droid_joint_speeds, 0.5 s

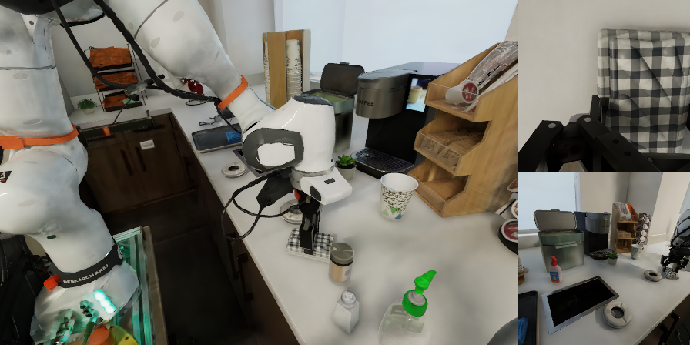R joints -7 11 -13 -136 3 148 24, 477 -178 25, 0 -2 -100, 73 68 -1, 66. Camera 202 -547 484, 34 80 -49, 90 -43 -9

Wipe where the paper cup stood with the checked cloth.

[0.00, 0.03, 0.01, 0.10, -0.01, -0.07, 0.02, 0.71]
